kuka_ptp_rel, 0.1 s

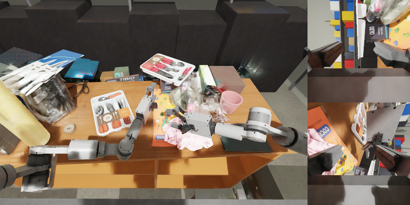R joints 129 -53 -135 -116 32 44 -61, 527 -75 144, 52 74 -42, 24 34 91, 74. L joints 52 94 -17 -66 61 65 -16, 692 -4 177, 95 -32 0, 0 0 -100, 73. Torso joints 147. Base. Head 0 47. Camera 104 -1 714, 68 0 -74, 0 -100 0

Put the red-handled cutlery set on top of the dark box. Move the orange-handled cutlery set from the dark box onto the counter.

L: PTP_REL {A1 0.00, A2 -0.05, A3 -0.04, A4 0.00, A5 0.00, A6 0.00, A7 0.01}
L: GRIP(74.1)
